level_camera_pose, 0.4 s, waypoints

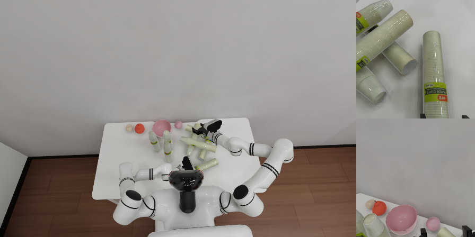R 105 1069 593, -48 57 66, 85 11 52, 59. L 53 1313 386, 40 87 28, 37 12 -92, 59. Camera 1406, -1 85 52, 100 2 0
R526767398452557566585511552059 L513828347540587528537512408059

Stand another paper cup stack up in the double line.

R526767398451557566584511552060 L521844352540587528538512408060
